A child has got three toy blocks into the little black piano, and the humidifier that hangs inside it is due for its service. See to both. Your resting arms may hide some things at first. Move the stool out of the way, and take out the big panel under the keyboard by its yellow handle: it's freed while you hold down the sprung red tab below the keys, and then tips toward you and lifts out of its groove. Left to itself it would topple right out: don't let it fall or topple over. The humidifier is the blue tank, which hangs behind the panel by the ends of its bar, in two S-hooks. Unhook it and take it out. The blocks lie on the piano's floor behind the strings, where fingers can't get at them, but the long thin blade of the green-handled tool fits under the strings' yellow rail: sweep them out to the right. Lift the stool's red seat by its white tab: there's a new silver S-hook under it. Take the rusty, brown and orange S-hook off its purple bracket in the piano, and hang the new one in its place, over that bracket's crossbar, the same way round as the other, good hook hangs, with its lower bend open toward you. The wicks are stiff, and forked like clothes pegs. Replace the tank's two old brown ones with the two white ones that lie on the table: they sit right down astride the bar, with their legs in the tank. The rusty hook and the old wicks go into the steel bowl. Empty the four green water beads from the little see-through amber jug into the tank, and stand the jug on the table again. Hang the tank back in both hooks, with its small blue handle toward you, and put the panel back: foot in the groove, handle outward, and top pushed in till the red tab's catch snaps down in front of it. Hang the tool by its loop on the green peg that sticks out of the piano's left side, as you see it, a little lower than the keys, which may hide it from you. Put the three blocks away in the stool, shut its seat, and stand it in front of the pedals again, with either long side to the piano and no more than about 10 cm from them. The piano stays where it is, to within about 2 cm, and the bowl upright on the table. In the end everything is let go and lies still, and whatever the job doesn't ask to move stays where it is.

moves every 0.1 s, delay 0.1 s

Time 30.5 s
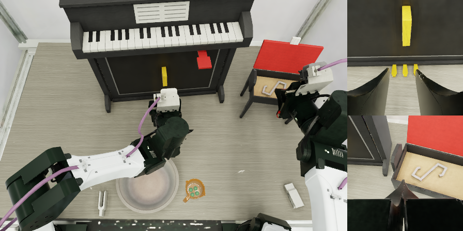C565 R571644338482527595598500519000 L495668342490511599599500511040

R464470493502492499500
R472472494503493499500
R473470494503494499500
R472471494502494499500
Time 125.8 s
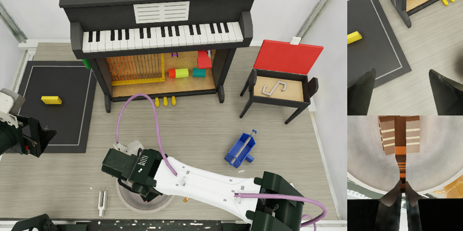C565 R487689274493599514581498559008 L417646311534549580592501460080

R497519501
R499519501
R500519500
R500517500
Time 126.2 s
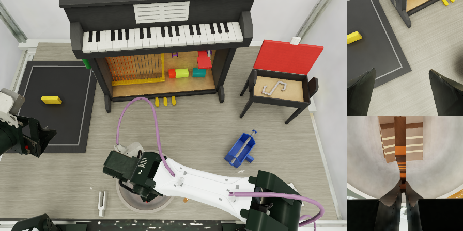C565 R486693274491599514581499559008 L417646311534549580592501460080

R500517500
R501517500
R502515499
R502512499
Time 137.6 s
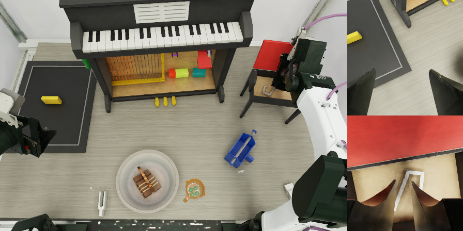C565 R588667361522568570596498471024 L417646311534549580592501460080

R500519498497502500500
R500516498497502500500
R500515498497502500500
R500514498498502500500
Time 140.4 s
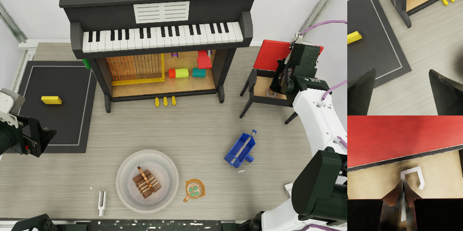C565 R588672361525570567595497468005 L417646311534549580592501460080

R500462501
R501455506504500499496
R502452508506500499496
R502453507506500499496
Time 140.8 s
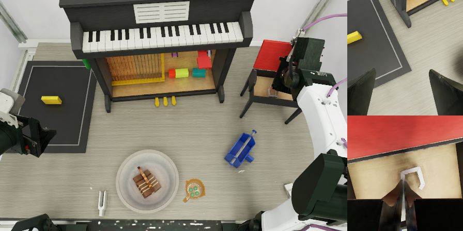C565 R588667358523573564595497469005 L417646311534549580592501460080

R502454506505500499496
R503455506505500498496
R503463507505501498496
R503474507505501498496
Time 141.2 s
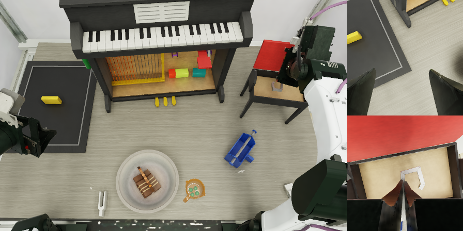C565 R587657359523572565595498469005 L417646311534549580592501460080

R503484506503501499496
R503485507504500499496
R503484509505500498496
R503483511506500498496
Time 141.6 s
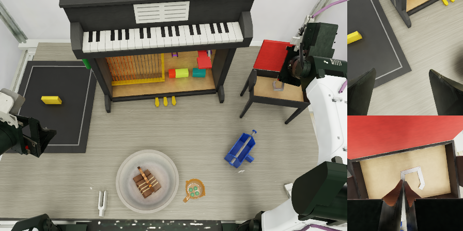C565 R587656358522574564595498469005 L417646311534549580592501460080

R503484511506501498496
R503489509504500499496
R502495506
R502499505
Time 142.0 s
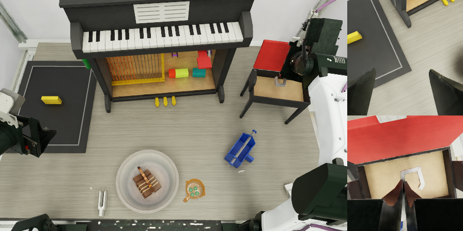C565 R587652360523571567595498469005 L417646311534549580592501460080

R501501502
hold
hold
hold
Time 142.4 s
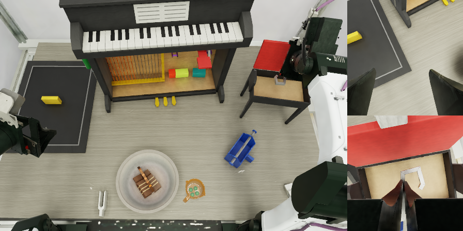C565 R588652361523570567595498469006 L417646311534549580592501460080

hold
hold
hold
R490498495502498501495 L505495495498502498460
R480496491505495502495 L510491490496503495460
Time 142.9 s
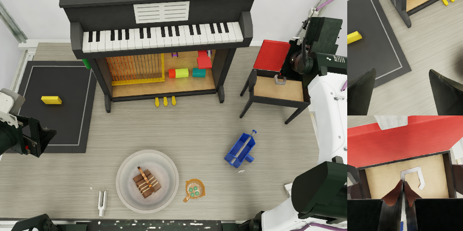C565 R588652361523570568595498469006 L417646311534550580592501460075

R468493484508492503495 L517485484494504492460
R458486479511490504495 L523478480493506489480
R456477481515490505495 L525478478493506488485
R456474483517490506495 L528479476491507486494
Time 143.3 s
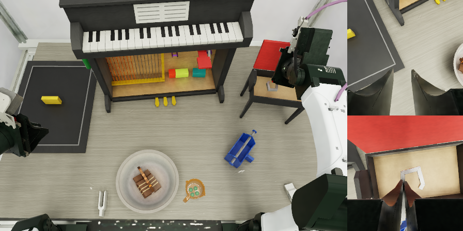C565 R580654356517568571597501476006 L420642307538551577591495458025

R456478483516490507495 L529481474490507485500
R455483483514490508495 L531480472489507484500
R466487488511493507495 L524484478491506488500
R466486488511493507495 L525485479491505488500
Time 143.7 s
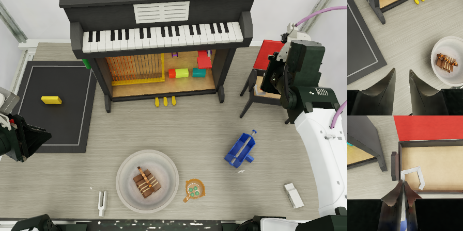C565 R567648351506559581599507488006 L427636302547552571587482455022

R465486486512493507495 L526487481491505488500
R457487481512491508495 L529485481491506487500
R465487484510492507495 L522486485493504489500
R466484486511493507495 L521490492495503491500
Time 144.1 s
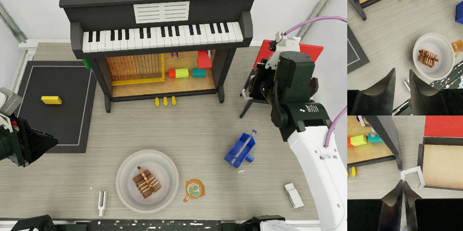C565 R556646347496551586599511498006 L433634297555553565583471453022

R466485486512493508495 L522495497495502492500
R459489481512491508495 L526498500496503492500
R468489484510493507495 L517498505498500495500
R469485486511494507495 L513504512499497497500
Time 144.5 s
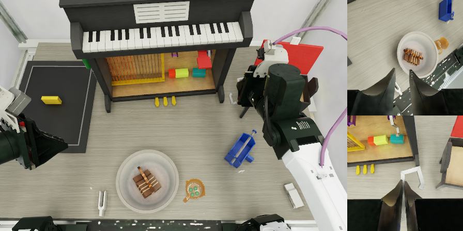C565 R545643342485543589598515509006 L441632294563552558578463450022

R468485487511494508495 L512509517500496498500
R461488483512492508495 L515513521500497499500
R469490485509494507495 L510510519501496499500
R472487487510495507495 L504503517502496499500
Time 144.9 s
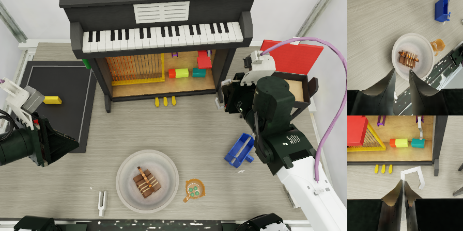C565 R533640337473533590596518522006 L445635296564552556577460450022

R471486488511496508495 L499500513503496499500
R464488485512494508495 L499499509502497500500
R471490487510495507495 L499501507
R473487489511496508495 L499502506
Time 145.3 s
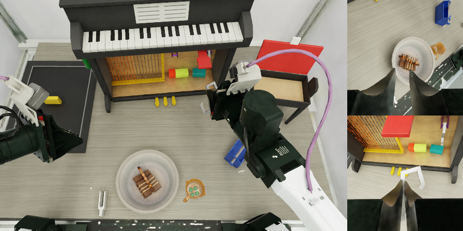C565 R522638332463524590593519532006 L446635298564551558577460451022

R472485490512496508495 L499501505
R464486487513494508495 L499501504
R471488489510495507495 L500501502
R473488491510495507495
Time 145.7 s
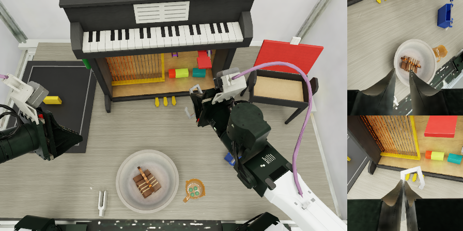C565 R511636328455514588588520542006 L446635300562551560578461452022

R471490493511495507495
R462494491512493506495
R469498492509494504495
R470496494510495504495
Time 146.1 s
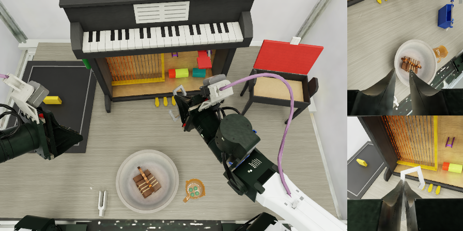C565 R500633325447503584583521552006 L446635300562551560578461452022

R470492494511495505495
R462493492513493506495
R470498492510494504495
R471497493510494504495
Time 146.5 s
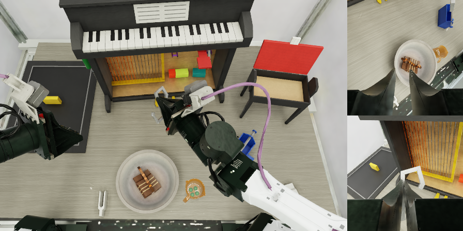C565 R489632322440493580578518560006 L446635300562551560578461452022

R469493493512494505495
R459492490514491505495
R468495491511493504495
R469490492511493505495
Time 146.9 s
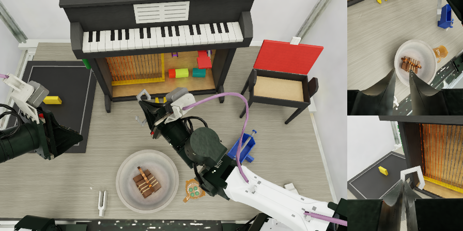C565 R478634320434486574573514567006 L446635300562551560578461452022

R467481491513492507495
R460480489515490507495
R465483489512490506495
R471482490512492506495
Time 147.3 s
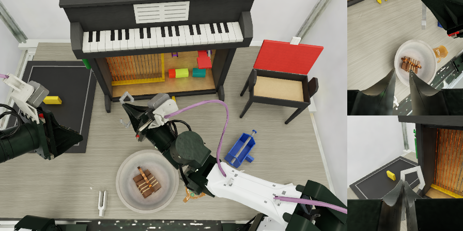C565 R467634319430478568567510573006 L446635300562551560578461452022

R477479491511493506495
R476479491510493506495
R478485491509493505495
R482488492507494504495
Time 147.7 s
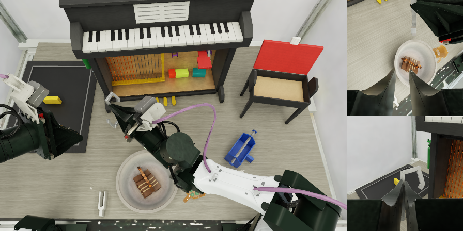C565 R460632317427471561562506578006 L446635300562551560578461452022

R485489493506495503495
R487489493505496503495
R487489493505496503495
R487491494505496503495
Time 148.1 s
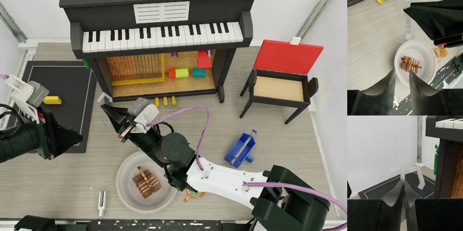C565 R456631316425467557560504580006 L446635300562551560578461452022

R487493495505496502495
R490494495504497501495
R493493495503497501495
R495493495502498501495
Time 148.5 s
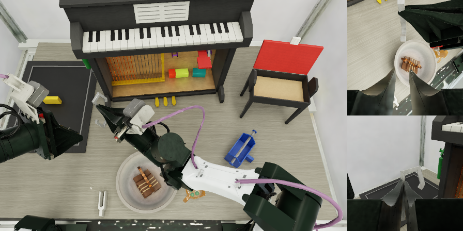C565 R454631315424465555558502581006 L446635300562551560578461452022

R496493496502498502495
R497494497
R496494497
R497496497
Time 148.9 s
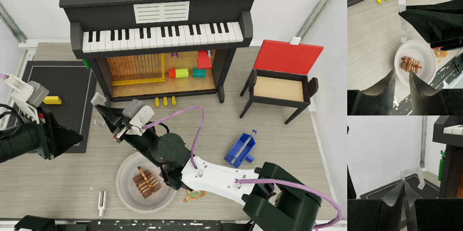C565 R453630315424463554557502582006 L446635300562551560578461452022

R497498498
R499500499
hold
hold
